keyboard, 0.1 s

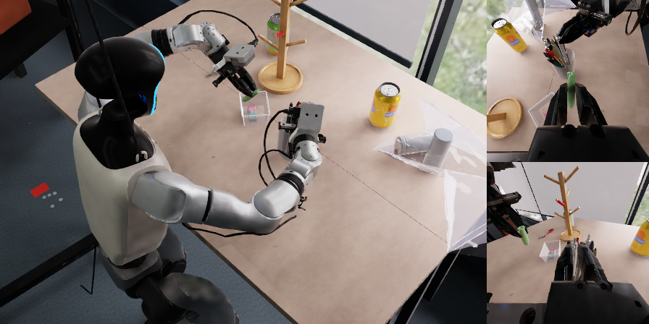R 130 920 915, -4 10 99, 99 16 2, 8. L 21 903 967, 65 65 -40, -57 6 -82, 11. Camera 1069, 0 77 64, 100 0 0

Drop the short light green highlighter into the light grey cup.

R> r2 z15 L> d1 r6 w7 k2 q2 l1 x11
